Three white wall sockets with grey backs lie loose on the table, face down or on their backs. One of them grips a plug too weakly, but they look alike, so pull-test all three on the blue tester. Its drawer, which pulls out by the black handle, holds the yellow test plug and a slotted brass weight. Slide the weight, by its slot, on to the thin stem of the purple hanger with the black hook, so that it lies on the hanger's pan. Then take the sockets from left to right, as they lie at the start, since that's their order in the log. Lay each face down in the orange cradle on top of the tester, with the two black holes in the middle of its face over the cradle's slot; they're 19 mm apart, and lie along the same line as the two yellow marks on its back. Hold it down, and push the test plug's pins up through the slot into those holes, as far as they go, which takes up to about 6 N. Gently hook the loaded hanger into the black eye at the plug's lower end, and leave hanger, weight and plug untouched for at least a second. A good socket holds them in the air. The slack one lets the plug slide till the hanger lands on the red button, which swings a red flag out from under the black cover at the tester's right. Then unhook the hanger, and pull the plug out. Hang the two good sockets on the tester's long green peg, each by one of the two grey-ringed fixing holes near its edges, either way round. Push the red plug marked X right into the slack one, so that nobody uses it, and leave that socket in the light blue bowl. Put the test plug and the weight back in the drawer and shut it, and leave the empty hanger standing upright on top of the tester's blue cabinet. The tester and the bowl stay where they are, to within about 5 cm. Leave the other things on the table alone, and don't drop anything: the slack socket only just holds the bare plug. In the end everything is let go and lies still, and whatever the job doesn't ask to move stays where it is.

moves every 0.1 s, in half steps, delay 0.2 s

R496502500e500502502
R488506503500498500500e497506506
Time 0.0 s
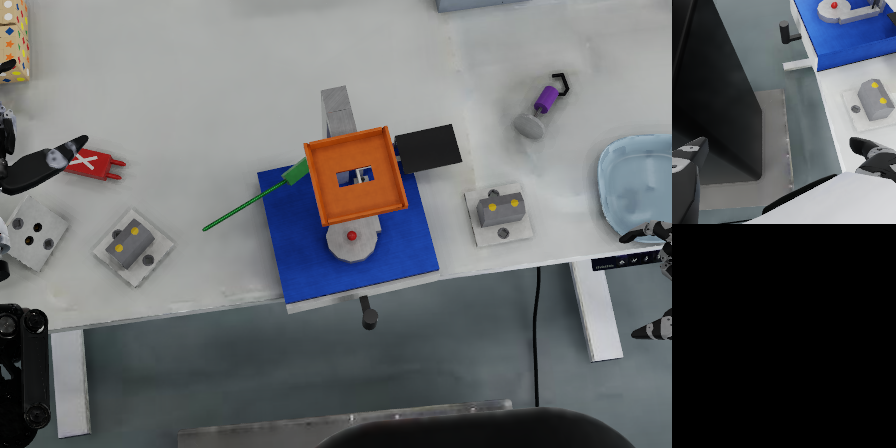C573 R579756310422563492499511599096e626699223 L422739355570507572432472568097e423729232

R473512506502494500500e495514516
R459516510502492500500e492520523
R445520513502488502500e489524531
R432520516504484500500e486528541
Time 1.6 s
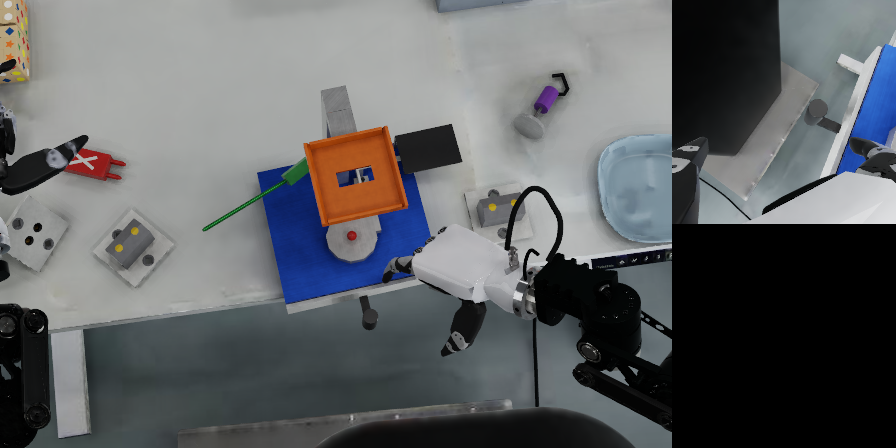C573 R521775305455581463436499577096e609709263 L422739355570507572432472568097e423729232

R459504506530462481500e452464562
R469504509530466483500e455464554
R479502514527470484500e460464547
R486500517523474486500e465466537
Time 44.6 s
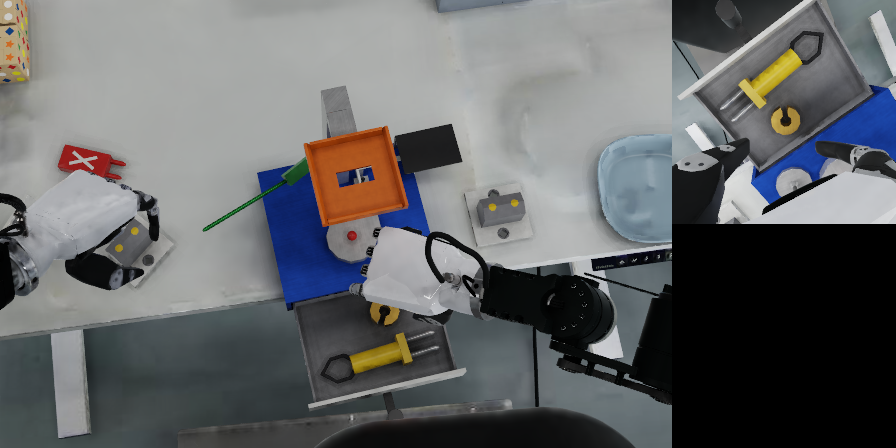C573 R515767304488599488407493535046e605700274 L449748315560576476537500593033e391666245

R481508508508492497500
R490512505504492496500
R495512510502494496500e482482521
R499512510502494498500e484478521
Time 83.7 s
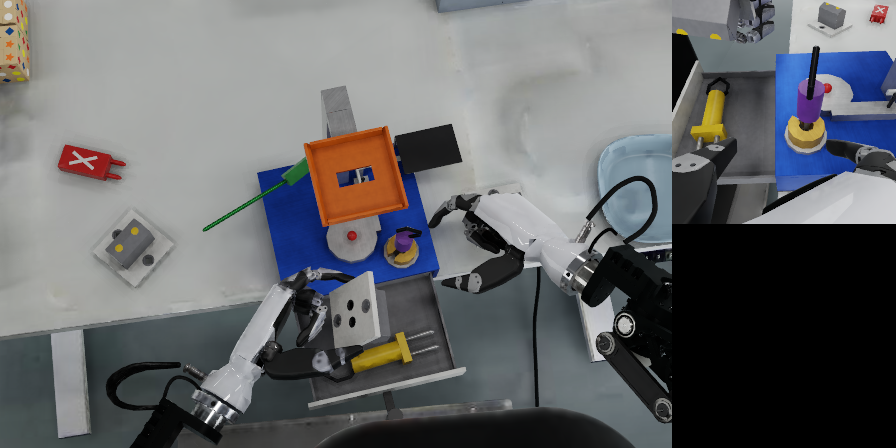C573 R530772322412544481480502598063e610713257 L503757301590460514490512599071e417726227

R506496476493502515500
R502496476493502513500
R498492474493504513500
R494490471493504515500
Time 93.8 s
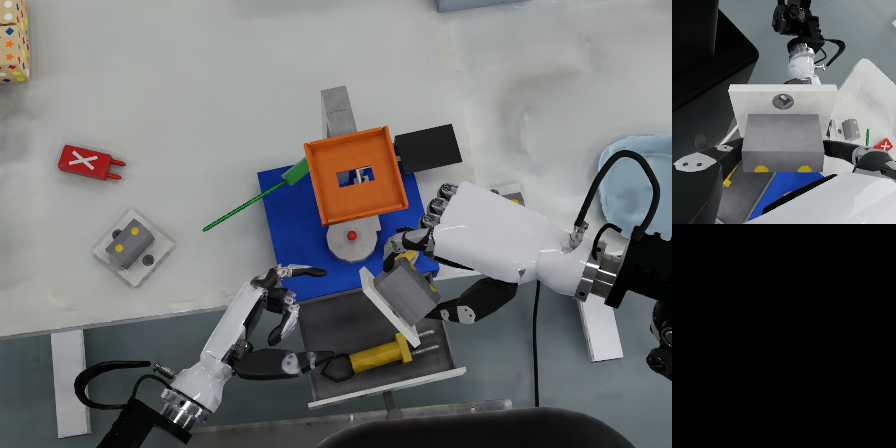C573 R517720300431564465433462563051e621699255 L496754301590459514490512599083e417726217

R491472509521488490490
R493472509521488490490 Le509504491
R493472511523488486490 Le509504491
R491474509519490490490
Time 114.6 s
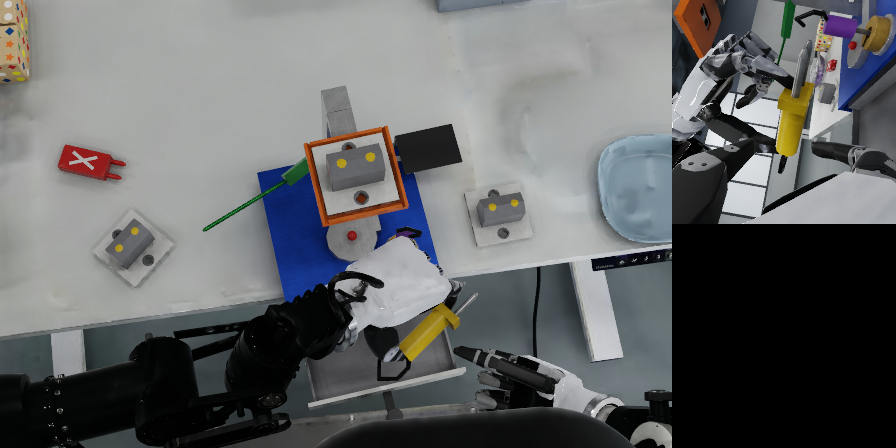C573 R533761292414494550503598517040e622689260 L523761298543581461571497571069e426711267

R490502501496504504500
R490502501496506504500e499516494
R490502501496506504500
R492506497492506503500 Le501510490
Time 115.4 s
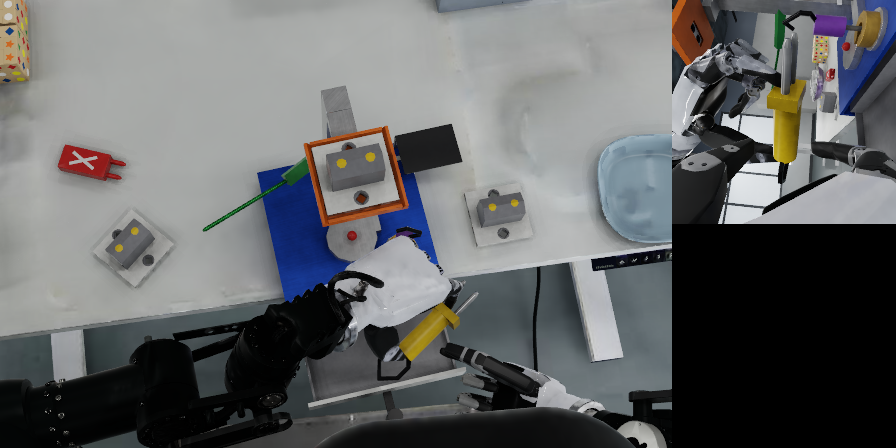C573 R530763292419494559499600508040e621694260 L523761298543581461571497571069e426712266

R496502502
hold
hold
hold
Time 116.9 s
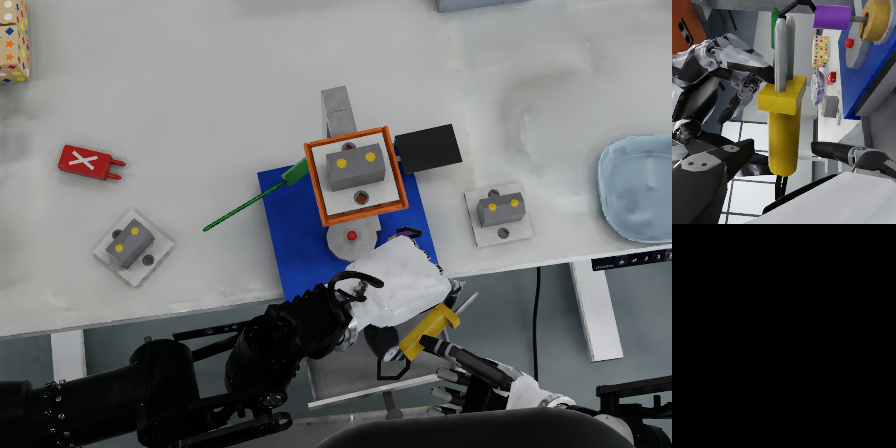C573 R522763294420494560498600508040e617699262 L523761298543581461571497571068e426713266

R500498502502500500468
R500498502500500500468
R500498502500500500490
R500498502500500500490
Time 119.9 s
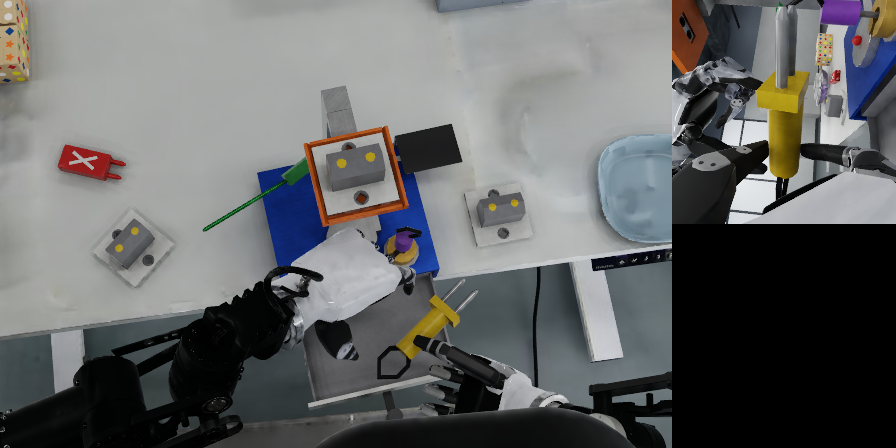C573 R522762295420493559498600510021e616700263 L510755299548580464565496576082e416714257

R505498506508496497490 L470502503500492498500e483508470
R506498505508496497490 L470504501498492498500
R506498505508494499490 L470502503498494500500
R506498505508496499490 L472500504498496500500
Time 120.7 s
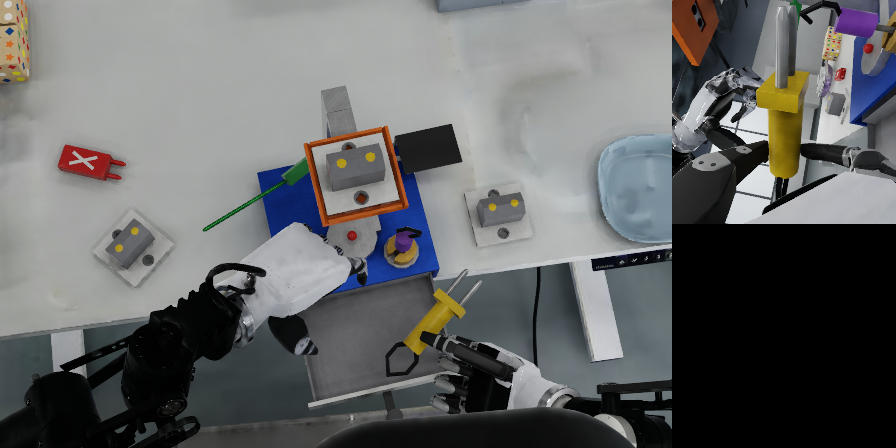C573 R524761296415490552501598521021e617697264 L498754301552579468557495582082e409712250

R505498506510496497490 L471492508498494500500e489500483
R505496506508496499490 L471492508498494500500e490500481
R505496508508494499490 L471494506498494500500
R507498507508494497490 L475494506498494500500
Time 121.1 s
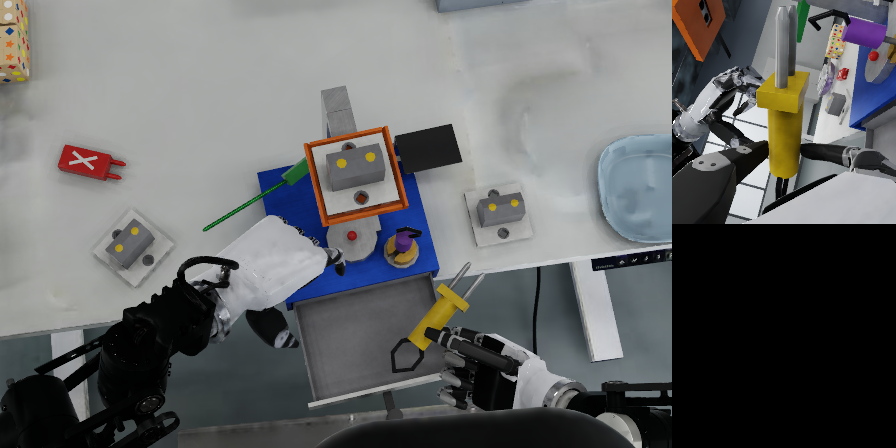C573 R525760298414488549502596527021e617696264 L493753303554579470554496584082e406711247

R507496509508496497490 L475494506
R505496508508496499490 L473494508498496500500
R505496508510496499490 L471494510
R507496507508496497490 L471494510498496500500
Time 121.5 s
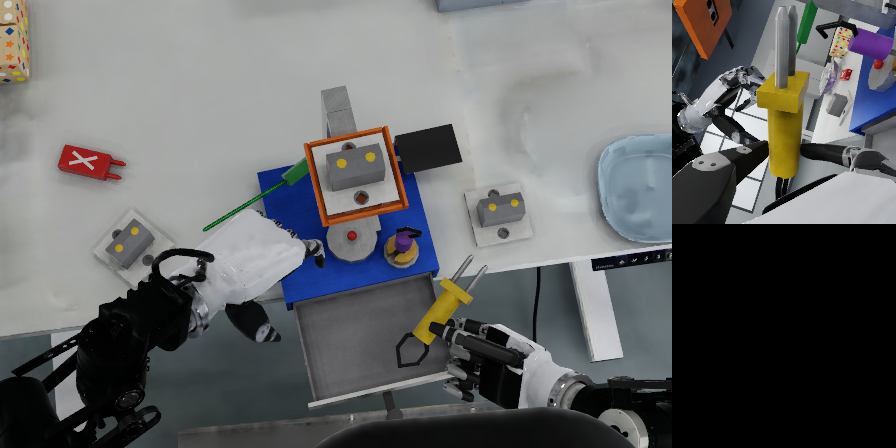C573 R526760299412487546503595531021e618695264 L488751304555578471551496586082e403709245

R507494509508496497490 L471494510
R507494509510494497490 L471494510498496500500
R507496509510494497490 L471494510
R507496509508496499490 L473496510
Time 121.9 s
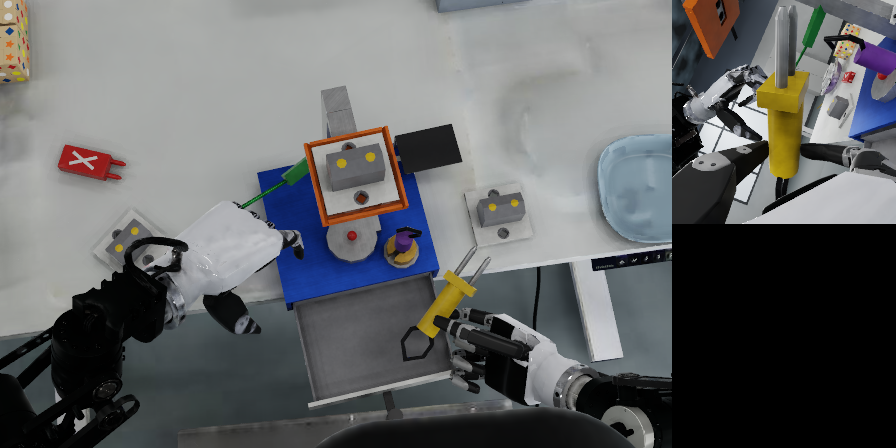C573 R527759301411486543503593537021e618693264 L483750306556578471549497587082e401706244

R505496508508496499490 L473498508498496500500
R505496508508496497490 L471500508
R507494509508496497490 L469502507
R507494509508494497490 L469502509
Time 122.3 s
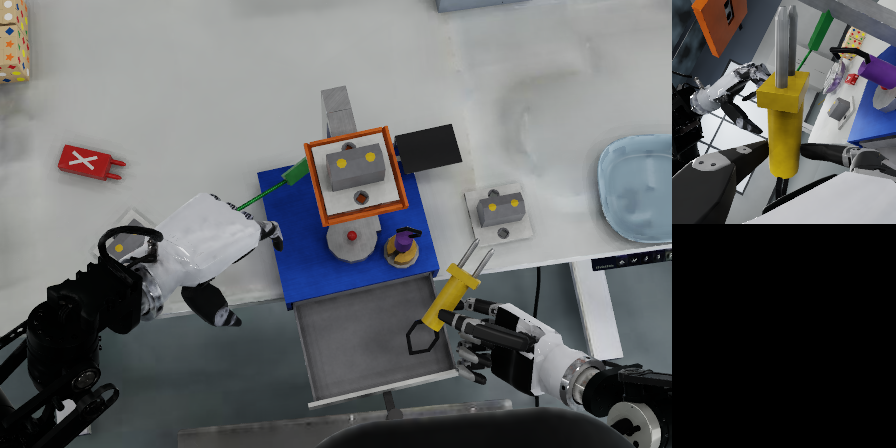C573 R528757303409485539504590543021e618692264 L477749308556578472547497588082e398703242

R507496509508494499490 L469502509
R507496511510496499490 L469502509498498502500
R507496511510496497490 L467502509
R505494508508496497490 L471500508
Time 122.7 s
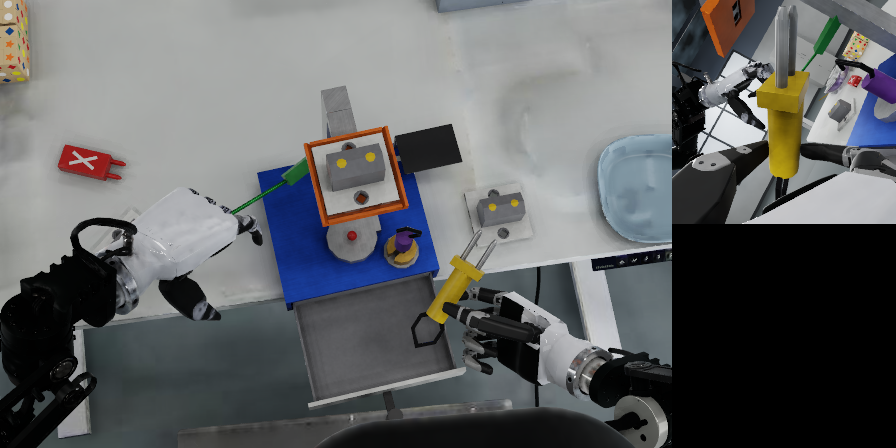C573 R529756304408485535504588548021e619691265 L472749310556578472547498588082e396701241

R509492515512494497490 L484500505
R512490519516492495490 L494500501
R514488523519492494490
R512488521516492495490
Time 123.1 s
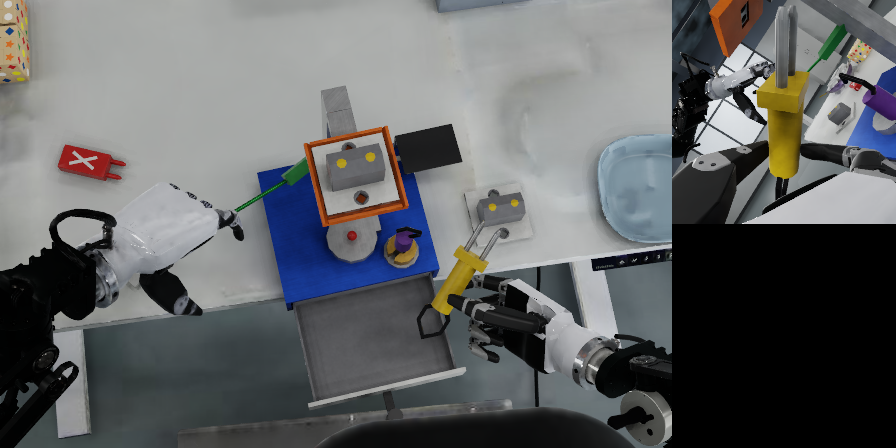C573 R531755307406484530504583556021e619689265 L468749311556578471547499588082e395699240

R510490521516492495490
R510490523518492496490
R510488525518492496490
R510490521516492495490
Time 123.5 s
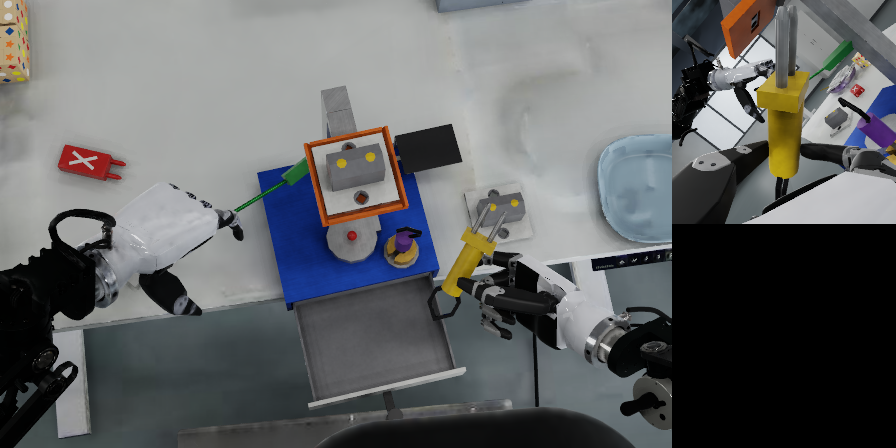C573 R533753311404484524503576564021e619688265 L468749311556578471547499588082e395699240

R508490521516492495490
R508490523518492496490
R508488525518492496490
R506490521514492495490
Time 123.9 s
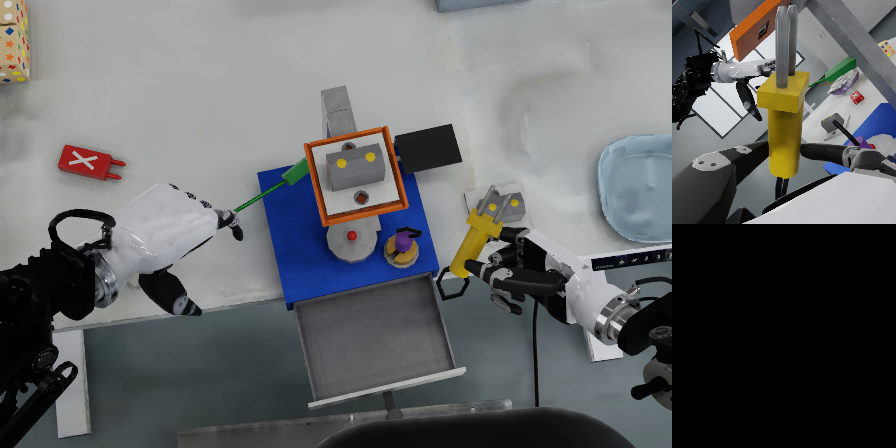C573 R535751316403485517502568573021e619687266 L468749311556578471547499588082e395699240

R504490520516492495490
R504490522519492494490
R504490524521490494490
R502492518514492497490
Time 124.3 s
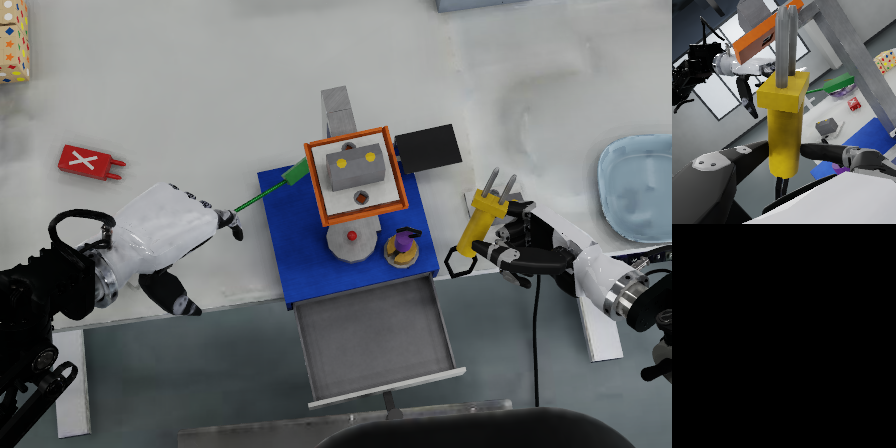C573 R537748322401487509501557582021e618686268 L468749311556578471547499588082e395699240

R498494518514492495490
R496494520521490494490
R496492524523490494490e494514503
R492496523523488492490e492518505
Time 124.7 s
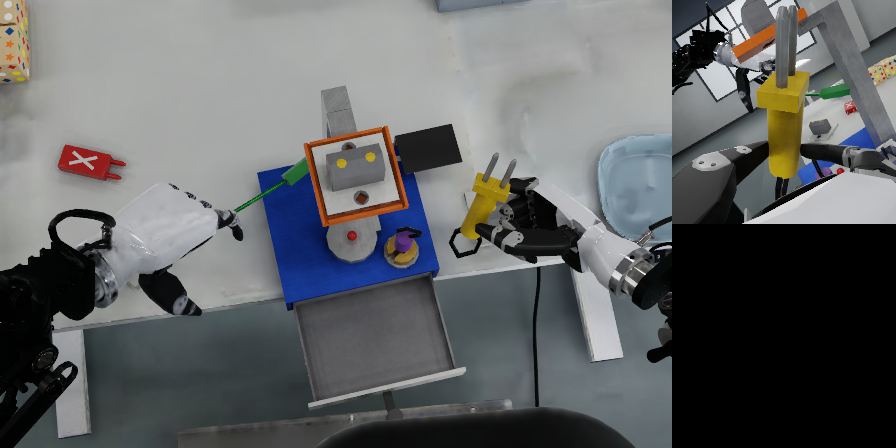C573 R537747326401490503498548588021e617686269 L468749311556578471547499588082e395699240

R490506519523488490490
R491504513519490494490
R483502515521488494490
R479504516523486492490
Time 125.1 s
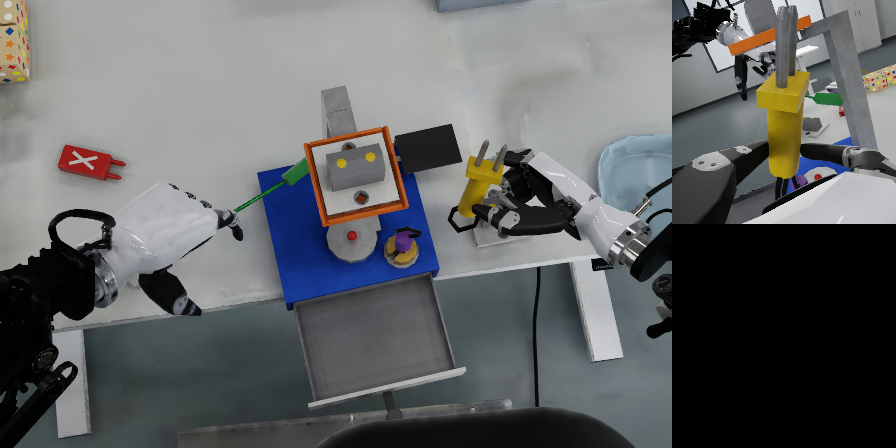C573 R536745331400496494493531595021e614689271 L468749311556578471547499588082e395699240

R479502512519488494490
R479504506514490495490e490524501
R480508502514492495490e492528497
R484520495510492495490
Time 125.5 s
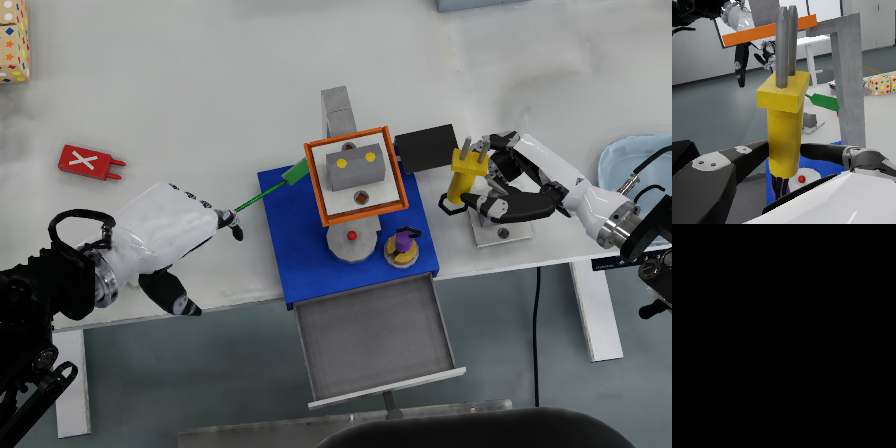C573 R532744335401502486486517598021e611691274 L468749311556578471547499588082e395699240

R484516497510492495490
R484508501510494495490
R484508499508494497490
R484506497506494497490e494520495
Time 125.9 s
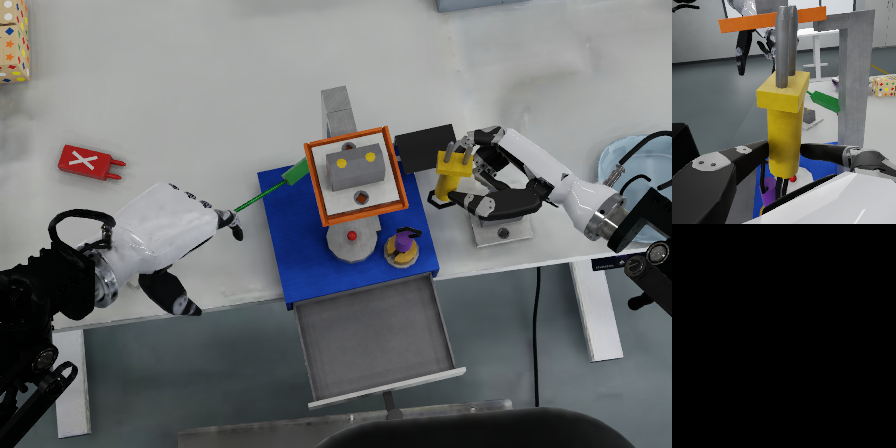C573 R529747335402507482483510598021e609695274 L468749311556578471547499588082e395699240

R486508495504496496490e497520492
R493516491500496498490
R491514493502496498490
R490508495
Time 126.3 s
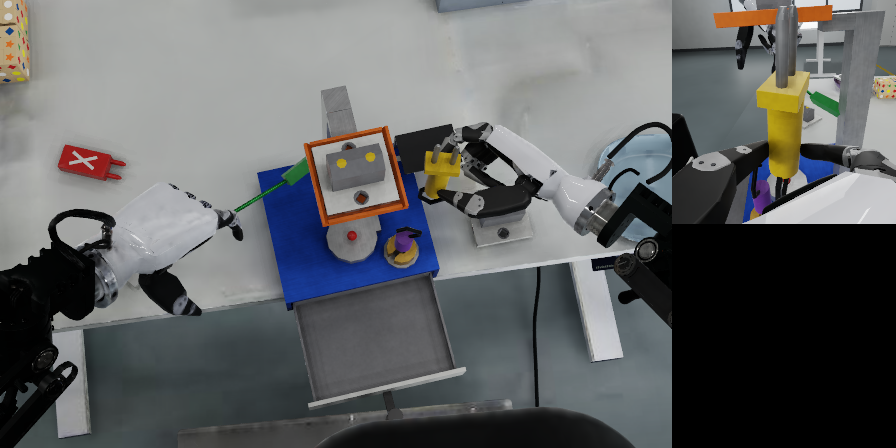C573 R527747335402509480481506598021e608697274 L468749311556578471547499588082e395699240

R489508493504496498490
R491510493504496496490
R490510495504496498490e497518492
R490508495504496498490e497520490
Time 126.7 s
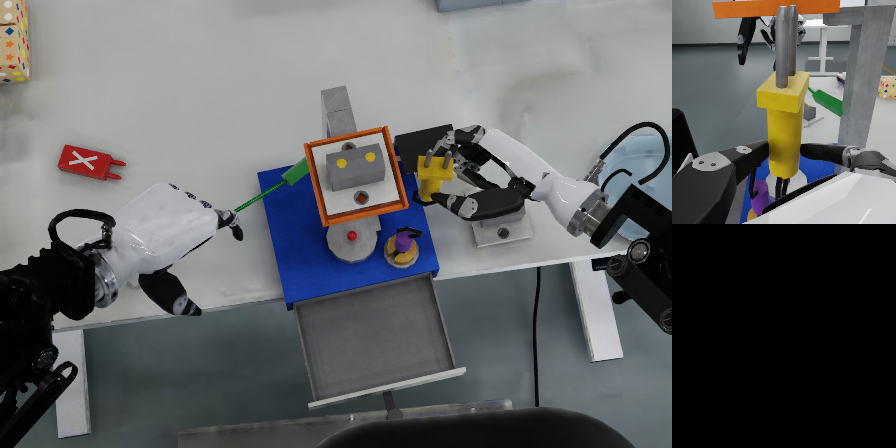C573 R525749334403511479479504598021e606699274 L468749311556578471547499588082e395699240

R493516491500496498490
R493514491500496496490
R490508495502496498490
R490506495504496498490
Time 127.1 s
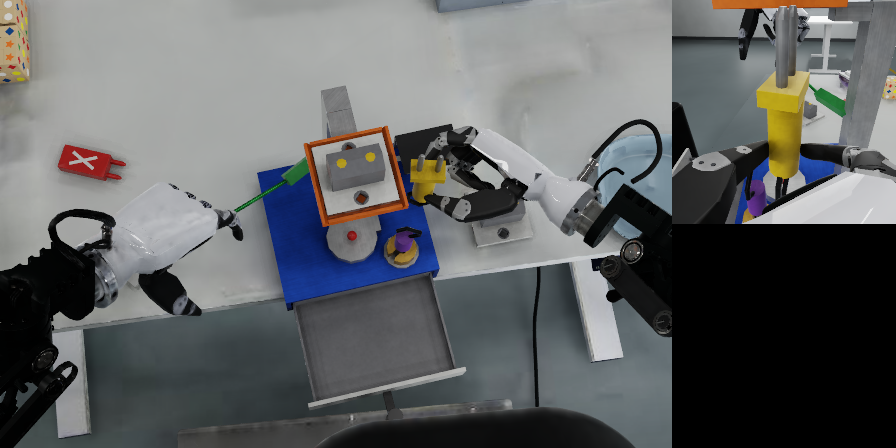C573 R523749334403513477477501597021e606701273 L468749311556578472547499588083e395699240

R492504495
R496504498e501510494
R498504498e501510492
R501510492
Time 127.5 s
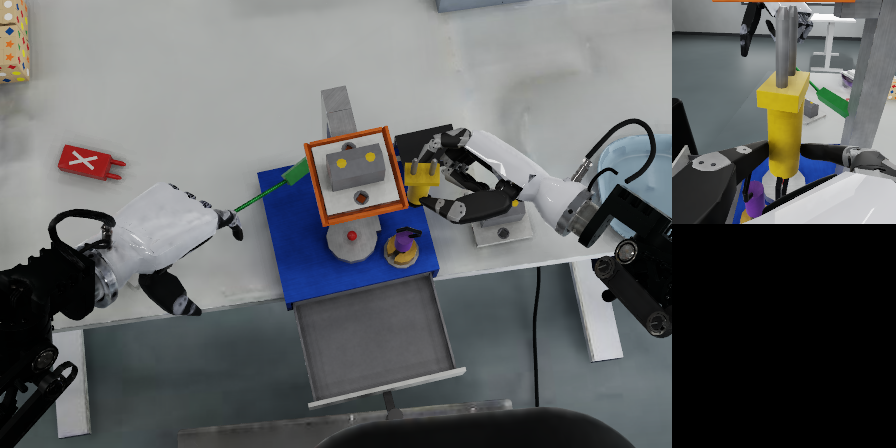C573 R522749334404514476476499597021e605702274 L468749311556578472547499588083e395699240

R501508494
R500504496
hold
hold
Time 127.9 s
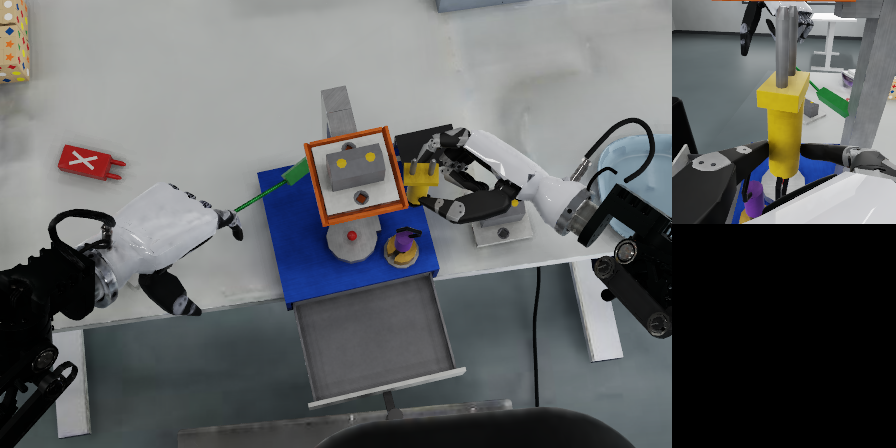C573 R522750334404514476476499597021e605703273 L468749311556578472547499588083e395699240

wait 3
R495508508494496499490
R491516515488492499490
R486516523488490501490
R489508515494494501490
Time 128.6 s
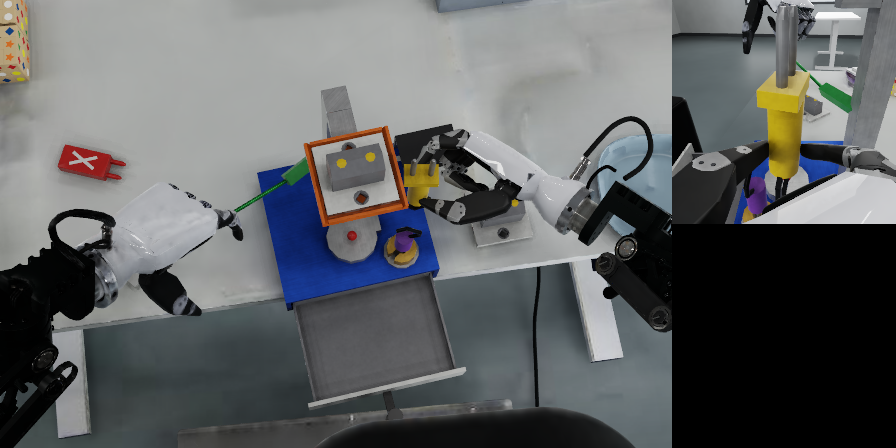C573 R522752335405513473473503596021e603703274 L468749311556578472547499588083e395699240

R482498502500494500490
R475494492502492500490
R471494491504492500490e488512499
R471496489504492500490e488516497
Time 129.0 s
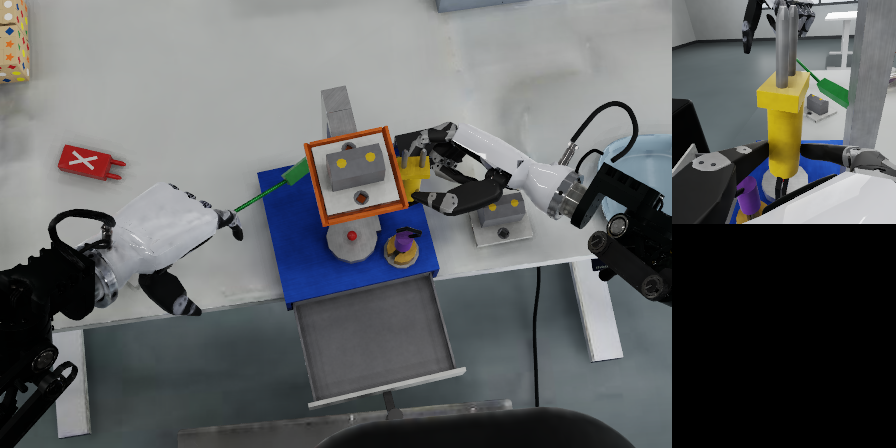C573 R519753336406512468469507595021e598705277 L468749311556578472547499588083e395699240

R477504488500492500490
R479502490500492500490
R480496494502494500490
R480494494504494500490
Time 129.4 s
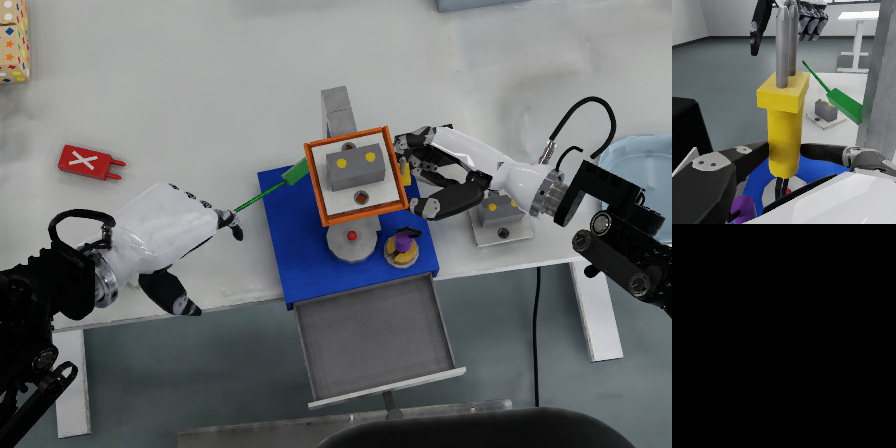C573 R514753334408512462463505593021e595706277 L468749311556578472547499588083e395699240

R482496494504496500490
R484496495504496500490
R487498493e492512495
R486496495504496500490e492514495
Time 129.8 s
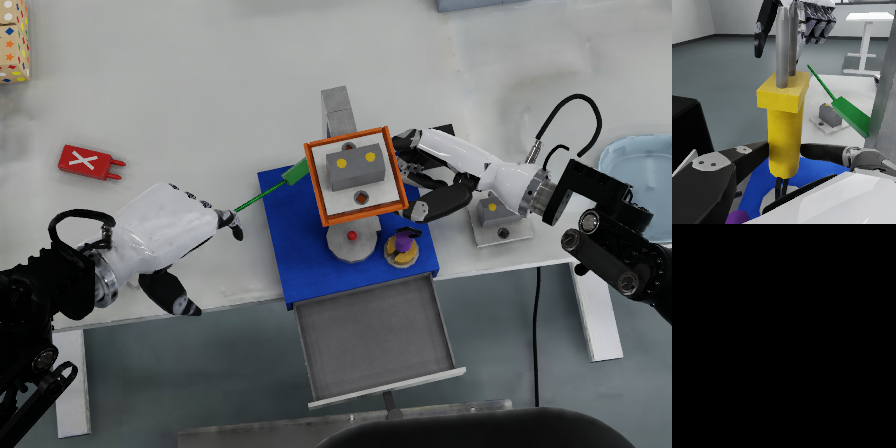C573 R511752333409513460460503592021e594707277 L468749311556578472547499588083e395699240

R489504491
R490500495500496502490
R490498497
R490498497502496500490
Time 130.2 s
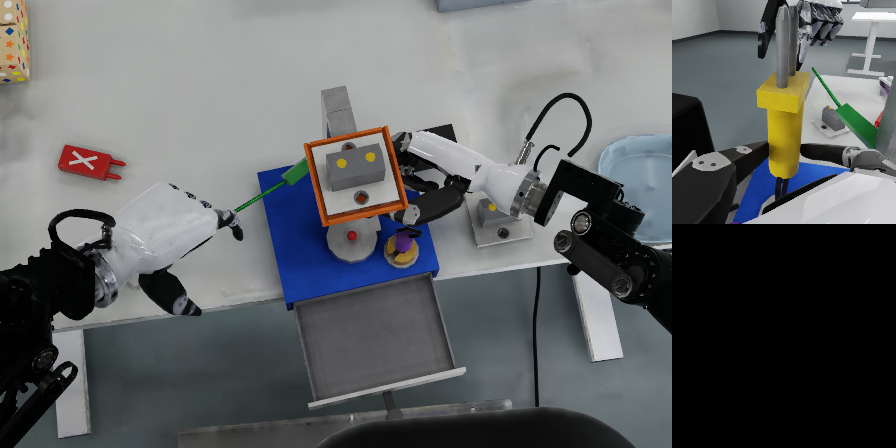C573 R509752332410513458458501591021e593708277 L468749311556578472547499588083e395699240

R488498497
R490498497504498500490
R490498497504496500490
R490498495
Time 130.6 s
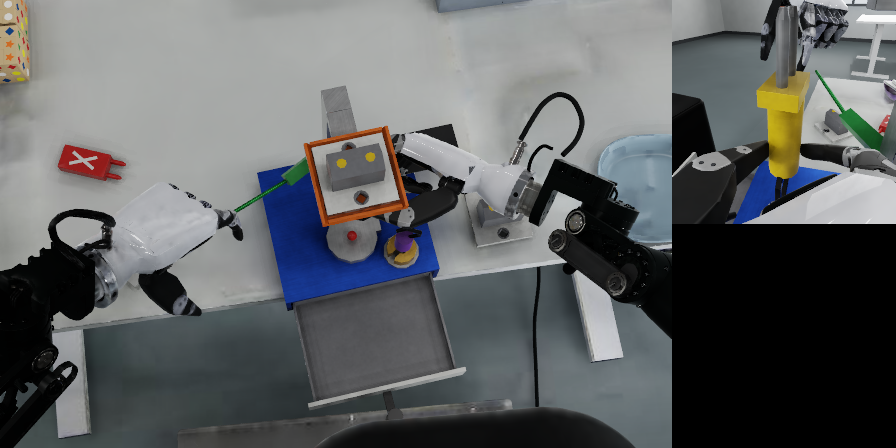C573 R507752331411513456456500590021e591709277 L468749311556578472547499588083e395699240

R488496497e495512494
R488496497502498500490e495512494
R491504491500496500490
R494504495
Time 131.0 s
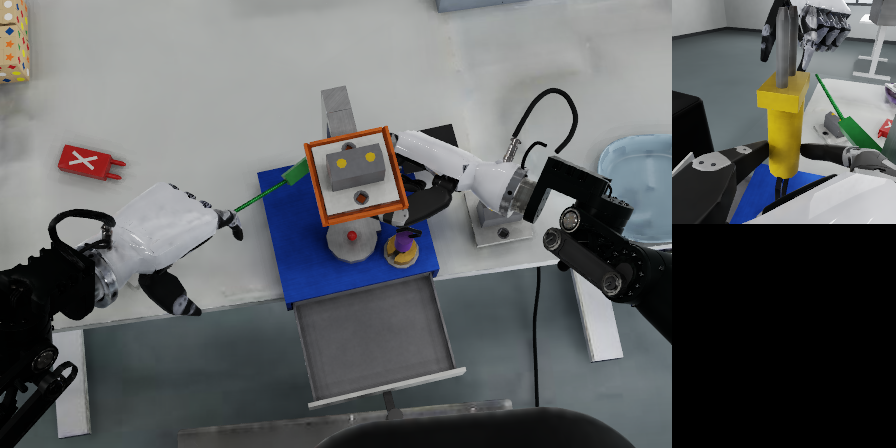C573 R505751330412514455454498589021e590710277 L468749311556578472547499588083e395699240

hold
hold
hold
hold
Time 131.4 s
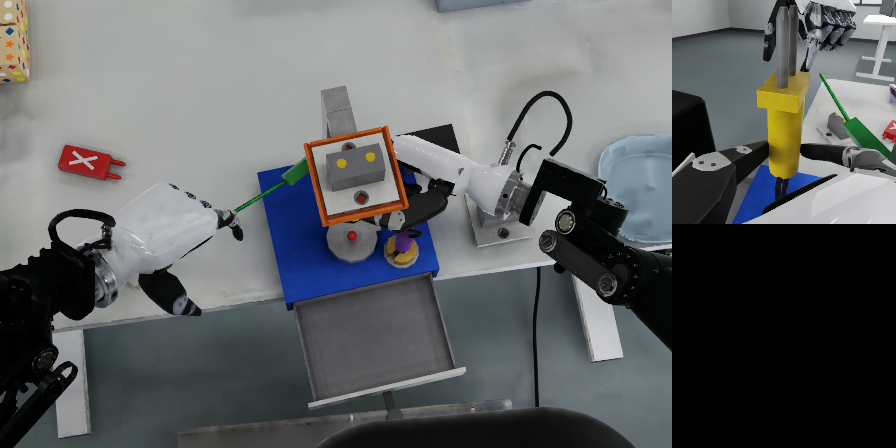C573 R505752330412514454453498588021e590710277 L468749311556578472547499588083e395699240

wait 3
L516460505506512505485
L533420511511526511485
L545396516517534512492
L547396514517534512500
L547400508517534514500
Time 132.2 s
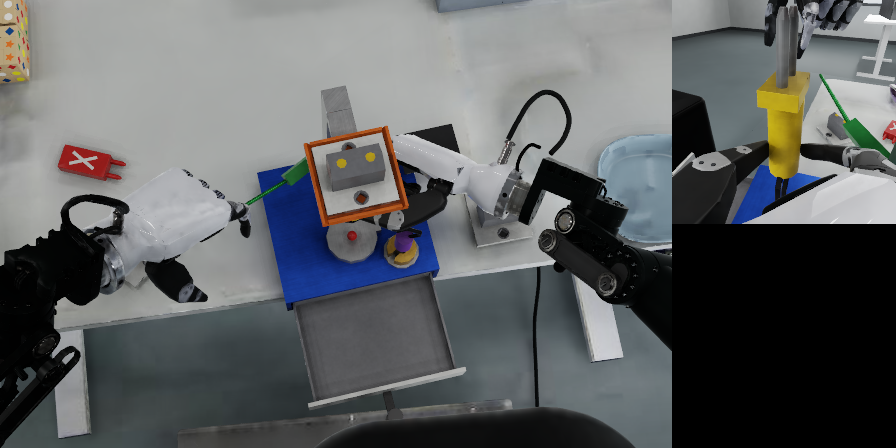C573 R504752330412514454453498588021e589710277 L472737312547583468559497581072e396695247

L550406504517534514500
L551422508515534513500e525436564
L555434513515534511500e529428563
L556450521515534511500
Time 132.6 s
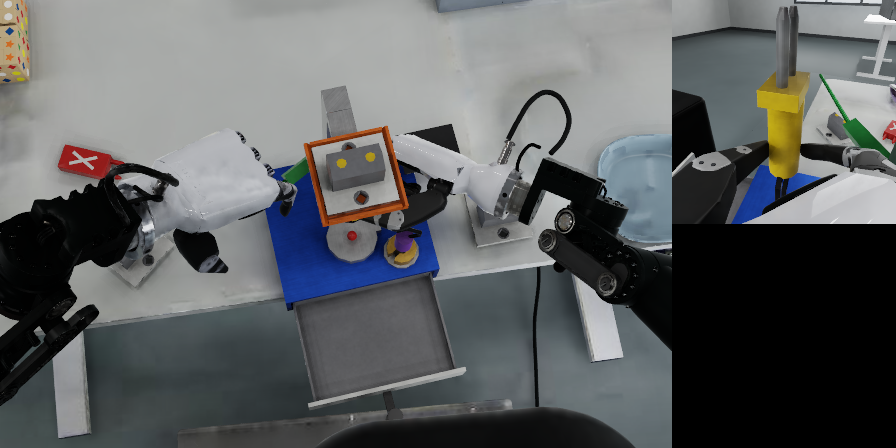C573 R504752330412514454453498588021e589710277 L482720313531590468577496564072e401687260

L558464529517534512500
L557482535515530509500
L549492534511526509500e547458542
L540496528507522507500e539460532
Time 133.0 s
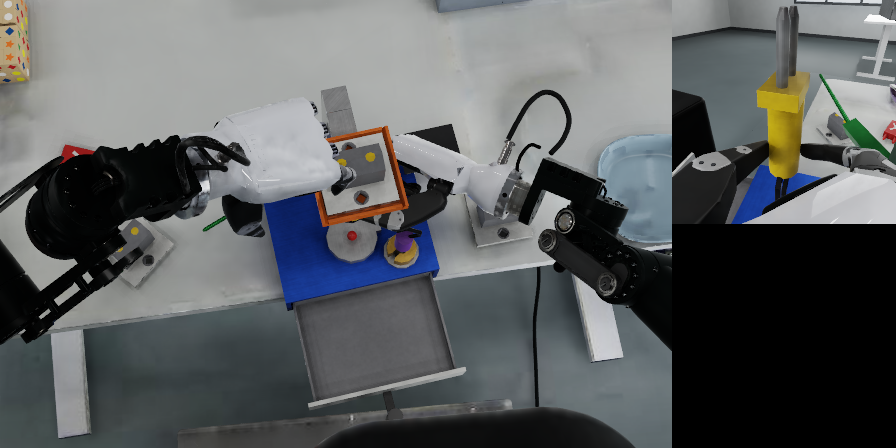C573 R504752330412514454453498588021e589710277 L492713318518594472589497546072e407677270

L530496527509516507500
L524500522508512505500
L521500516504512502500
L517500514504508502500
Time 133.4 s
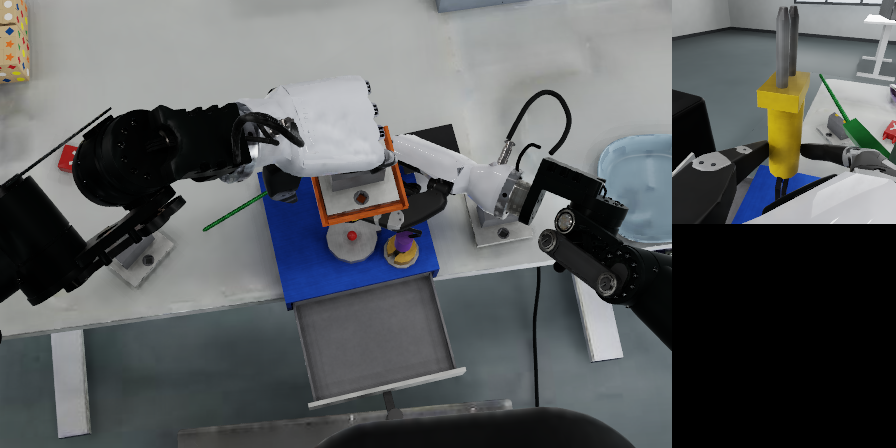C573 R504752330412514454453498588021e589710277 L500712324509597476595499531072e416671276

L513500511504506502500
L513500509504508502500e513478507
L511500509504506502500e514476505
L511500509504506502500
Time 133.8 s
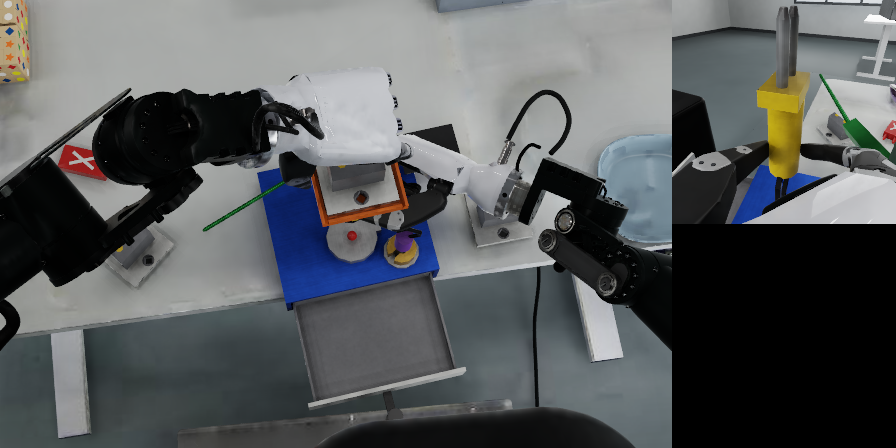C573 R504752330412514454453498588021e589710277 L503713327507597478597499526072e419670279

L511500507
L506500505
hold
hold
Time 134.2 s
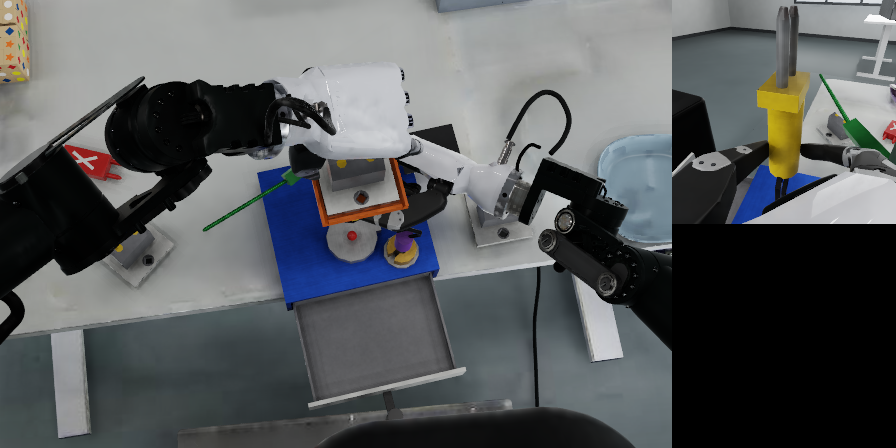C573 R504752330412514454453498588021e589710277 L504713328505598479597500524072e421667279

hold
L500514504
L499526508
L499524506
L499518506
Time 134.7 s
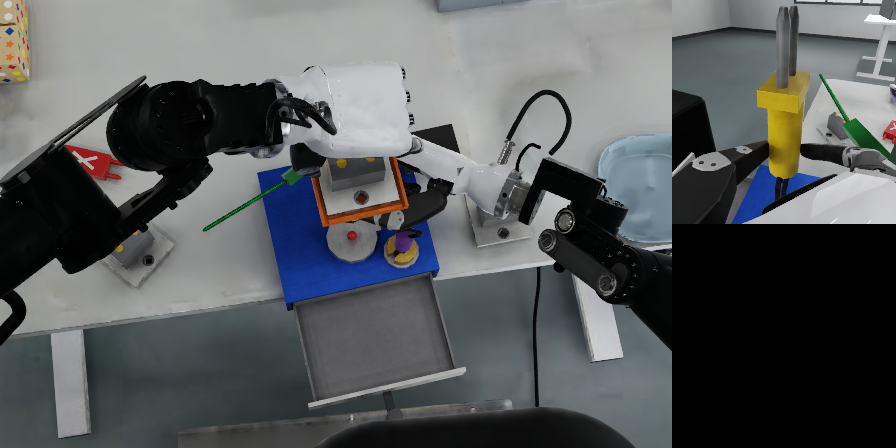C573 R504752330412514454453498588021e589710277 L504715329505598480597500523072e421668280

L499518506500502500500e504492500
L497520506e504490500
L497514506
L498508504
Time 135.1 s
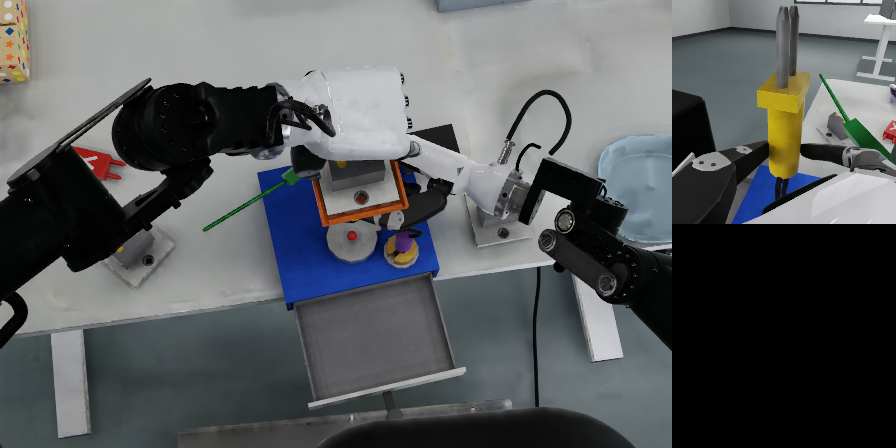C573 R504752330412514454453498588021e589710277 L504719330505598479598500522071e422669280

hold
L500502500500500500466
L500500500500500500466
L500500500500500500489
